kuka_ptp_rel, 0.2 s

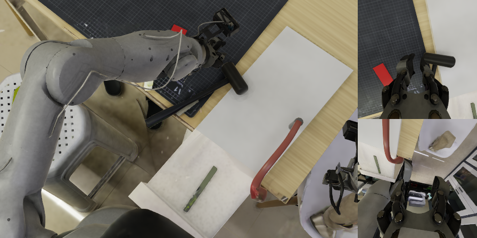R joints 34 -50 -26 -83 20 19 84, 470 -240 249, 0 -1 -100, 34 -94 1, 69. L joints -21 -71 61 -71 -51 4 -5, 623 183 89, 58 -22 -78, -29 -96 6, 12. Camera 205 15 1218, 17 13 -98, 60 -80 0

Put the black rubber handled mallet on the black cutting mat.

R: GRIP(70.1)
L: PTP_REL {A1 -1.74, A2 2.71, A3 0.29, A4 -7.26, A5 1.88, A6 -2.57, A7 3.11}
L: GRIP(33.8)
